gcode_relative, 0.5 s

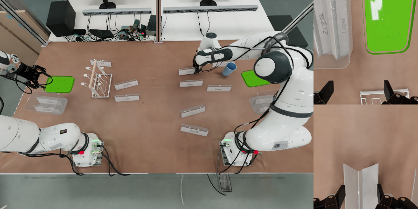R 625 -315 15, 0 1 -100, -99 -15 0, 60. L 397 793 199, -1 -23 -97, 100 -9 1, 89. Camera -53 22 936, 35 1 -94, -1 -100 -1

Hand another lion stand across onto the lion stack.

T1 G91 G1 X-2.3 Y3.8 Z69.3 A-0.2 B0.0 C-0.6 S20.9
T2 G91 G1 X26.9 Y-66.4 Z8.3 A-0.1 B-0.2 C0.9 S88.7
